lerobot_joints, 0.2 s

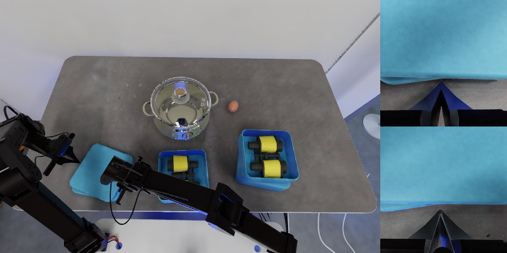R joints 70 143 123 -45 0 -1, 205 242 26, 14 41 -90, 94 -33 -1, 0. L joints 39 122 87 -78 17 148, 271 453 25, -14 -45 -88, -96 29 0, 0. Camera 50 11 795, 46 0 -89, 3 -100 2
{"right_j1.pos": 70.0, "right_j2.pos": 143.1, "right_j3.pos": 123.2, "right_j4.pos": -44.7, "right_j5.pos": 0.4, "right_j6.pos": -1.4, "right_grip.pos": 0, "left_j1.pos": 39.0, "left_j2.pos": 122.4, "left_j3.pos": 86.9, "left_j4.pos": -77.6, "left_j5.pos": 16.9, "left_j6.pos": 148.4, "left_grip.pos": 0}

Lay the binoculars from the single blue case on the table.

{"right_j1.pos": 70.0, "right_j2.pos": 142.6, "right_j3.pos": 127.1, "right_j4.pos": -49.5, "right_j5.pos": 0.5, "right_j6.pos": -1.5, "right_grip.pos": 0, "left_j1.pos": 37.9, "left_j2.pos": 119.5, "left_j3.pos": 89.2, "left_j4.pos": -83.6, "left_j5.pos": 18.0, "left_j6.pos": 147.1, "left_grip.pos": 0}
